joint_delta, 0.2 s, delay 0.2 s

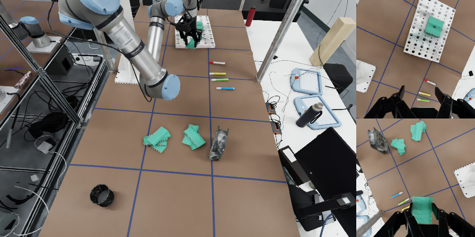R joints 41 -40 120 -130 112 173, 435 -126 354, 12 -1 -99, -90 41 -11, 60. L joints -51 -123 -132 -55 -119 -166, 433 266 370, 13 -2 -99, 93 36 12, 88. Camera 419 -1140 1004, -3 57 -82, 100 7 1

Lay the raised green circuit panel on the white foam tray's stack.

R486648428451495344466 L517322548612502637499
